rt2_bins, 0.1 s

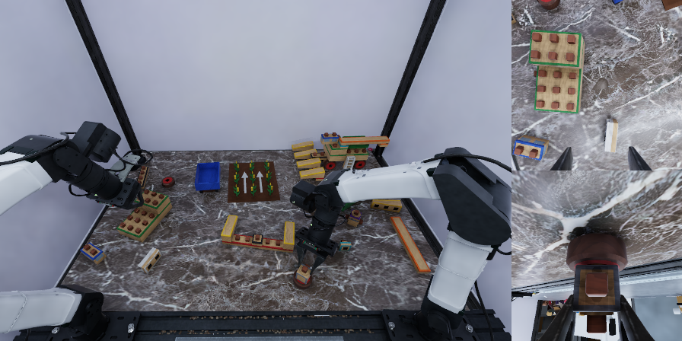R 129 -124 58, -44 29 -85, -56 -83 1, 31. L 236 331 207, 39 -11 -91, -27 -96 0, 43. Camera -179 3 660, 76 1 -65, 0 -100 -1

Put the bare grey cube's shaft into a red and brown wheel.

0 128 128 128 128 128 128 255 128 128 128 128 128 128 137
